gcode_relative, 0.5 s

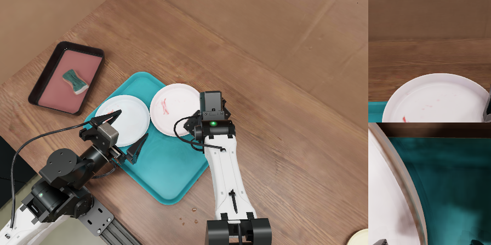R 391 143 32, 15 37 -92, -1 -93 -38, 42. L 243 249 181, 99 0 -10, -1 -100 -4, 94. Camera 167 7 761, 27 23 -93, 65 -76 0

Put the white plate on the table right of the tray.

T1 G91 G1 X-0.1 Y0.2 Z-0.6 A0.0 B0.0 C0.0 S41.9
